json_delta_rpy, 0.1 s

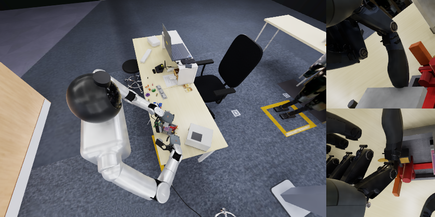R 322 -159 71, -31 13 -94, 39 92 0, 36, tips 22 90 50, 6 150 132, -22 87 78, -43 102 82, -63 120 75. L 378 -1 81, 8 11 -99, -78 63 0, 40, tips 20 -58 59, 15 -142 139, -18 -101 59, -38 -117 63, -56 -130 67. Camera 177 -462 1081, 19 52 -83, 94 -34 0

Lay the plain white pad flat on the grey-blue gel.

{"right": {"grip": 0.39}, "left": {"position": {"x": 0.2, "y": -0.7, "z": 0.1}, "grip": 0.00}}
